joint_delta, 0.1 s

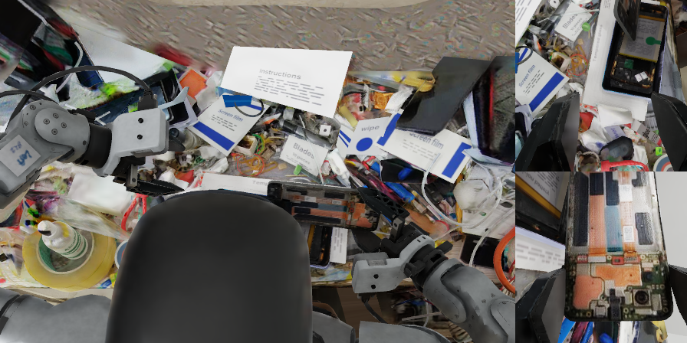R joints 31 -67 4 -28 -26 -20 -4, 200 -152 84, 69 60 -41, 50 1 87, 71. L joints -69 93 -60 -23 -59 22 -53, 236 98 149, 4 -73 -68, -100 -7 1, 53. Camera 9 -14 758, 35 1 -94, 3 -100 0

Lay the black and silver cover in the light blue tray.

R518456469542585449520459 L500500500500500500500501
